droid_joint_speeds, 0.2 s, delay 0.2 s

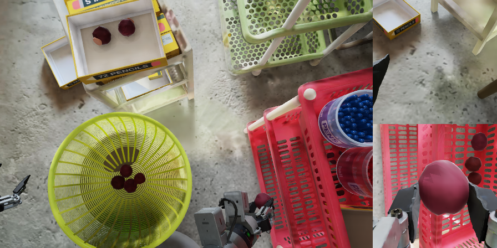R joints -88 -58 39 139 150 -16 60, 342 -374 487, 32 -53 -78, 17 -78 60, 35. L joints 101 -45 -55 -127 -49 34 7, 409 307 407, 76 -27 -59, -30 -95 5, 92. Camera 441 -205 1160, 14 3 -99, 1 -100 -3

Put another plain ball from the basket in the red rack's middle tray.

[-0.02, 0.19, -0.25, 0.01, -0.01, 0.19, 0.24, 0.65, 0.00, 0.00, 0.00, 0.00, 0.00, 0.00, 0.00, 0.00]
